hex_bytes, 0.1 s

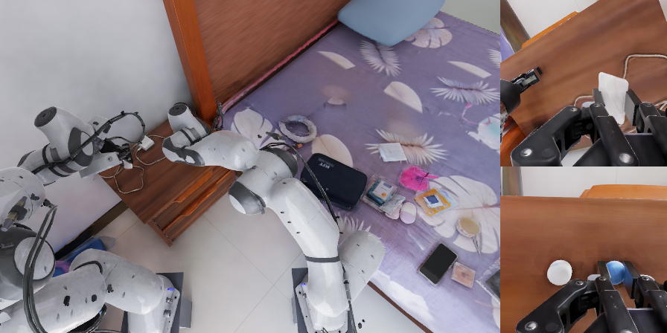R -268 1130 706, 0 100 -2, -68 -1 -73, 22. L -466 903 557, 22 96 18, -93 26 -27, 29. Camera 1135, -1 86 51, 100 1 0

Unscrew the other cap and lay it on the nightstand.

8047FF7FE800800800FFF8008097FF7F7802807FF7
